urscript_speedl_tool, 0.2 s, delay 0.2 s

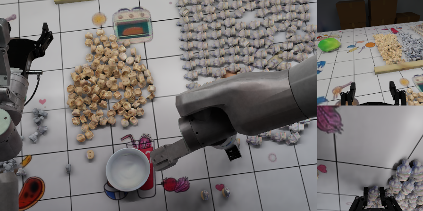R 163 858 199, 32 94 11, -32 0 95, 24. L -274 725 405, -2 29 96, 100 4 1, 70. Camera 874, 0 95 31, 100 0 0

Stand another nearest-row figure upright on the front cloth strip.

speedl(in_tool([-0.007, -0.012, -0.026, -0.07, 0.35, 0.01]), a=5) # right
rq_move(198) # right
speedl(in_tool([0.000, 0.000, 0.000, 0.00, 0.00, 0.00]), a=5) # left
rq_move(0) # left
